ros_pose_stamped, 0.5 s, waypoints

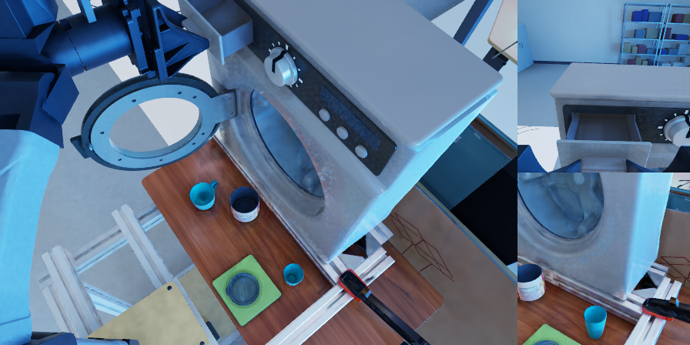R 353 241 431, 99 1 -11, 1 -100 2, 47. Camera 196 -128 791, 27 37 -89, 81 -59 0
pose: {position: {x: 0.3527, y: 0.2410, z: 0.4307}, orientation: {x: 0.744, y: 0.012, z: 0.668, w: 0.005}}
gripper: {position: 0.0473}

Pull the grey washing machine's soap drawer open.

pose: {position: {x: 0.3419, y: 0.2396, z: 0.4317}, orientation: {x: 0.743, y: 0.011, z: 0.669, w: 0.005}}
gripper: {position: 0.0388}
